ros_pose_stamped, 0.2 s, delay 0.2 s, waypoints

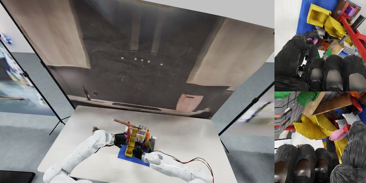R 398 -41 103, 61 -13 -79, -19 -98 1, 39, tips -13 -113 187, -11 -167 184, -4 -125 121, 9 -127 111, 20 -126 101. L 354 83 244, -35 -19 -91, 69 -71 -12, 20, tips 4 125 184, -1 163 183, 1 125 124, 13 124 111, 23 124 101. Camera -57 -39 1274, 71 3 -71, 5 -100 1
right_pose: {position: {x: 0.3979, y: -0.0414, z: 0.1033}, orientation: {x: 0.941, y: -0.089, z: 0.326, w: 0.039}}
right_gripper: {position: 0.0393}
right_thumb: {thumb_x: -0.0131, thumb_y: -0.1133, thumb_z: 0.1868}
right_index: {index_x: -0.0106, index_y: -0.1673, index_z: 0.1836}
right_middle: {middle_x: -0.0038, middle_y: -0.1249, middle_z: 0.1206}
right_ring: {ring_x: 0.0088, ring_y: -0.1274, ring_z: 0.1105}
right_little: {little_x: 0.0199, little_y: -0.1256, little_z: 0.1006}
left_pose: {position: {x: 0.3543, y: 0.0831, z: 0.2436}, orientation: {x: 0.903, y: 0.378, z: -0.205, w: 0.022}}
left_gripper: {position: 0.0198}
left_thumb: {thumb_x: 0.0045, thumb_y: 0.1250, thumb_z: 0.1839}
left_index: {index_x: -0.0011, index_y: 0.1633, index_z: 0.1826}
left_middle: {middle_x: 0.0011, middle_y: 0.1245, middle_z: 0.1239}
left_ring: {ring_x: 0.0129, ring_y: 0.1244, ring_z: 0.1111}
left_little: {little_x: 0.0232, little_y: 0.1237, little_z: 0.1010}

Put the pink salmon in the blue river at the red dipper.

right_pose: {position: {x: 0.3993, y: -0.0369, z: 0.1023}, orientation: {x: 0.941, y: -0.086, z: 0.326, w: 0.040}}
right_gripper: {position: 0.0000}
right_thumb: {thumb_x: -0.0133, thumb_y: -0.1134, thumb_z: 0.1868}
right_index: {index_x: -0.0109, index_y: -0.1677, index_z: 0.1838}
right_little: {little_x: 0.0198, little_y: -0.1256, little_z: 0.1005}
left_pose: {position: {x: 0.3543, y: 0.0832, z: 0.2435}, orientation: {x: 0.902, y: 0.379, z: -0.205, w: 0.022}}
left_gripper: {position: 0.0234}
left_thumb: {thumb_x: 0.0052, thumb_y: 0.1255, thumb_z: 0.1835}
left_index: {index_x: -0.0008, index_y: 0.1627, index_z: 0.1823}
left_middle: {middle_x: 0.0012, middle_y: 0.1245, middle_z: 0.1240}
left_little: {little_x: 0.0233, little_y: 0.1237, little_z: 0.1012}
